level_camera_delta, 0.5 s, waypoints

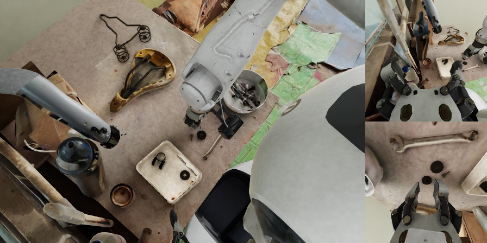R 45 900 335, 0 100 0, -64 0 -77, 37. L -80 671 10, -61 20 77, 79 5 61, 120. Camera 929, 0 94 34, 100 0 0

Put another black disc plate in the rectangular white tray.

R500514502500501500501 L500501500500501500500
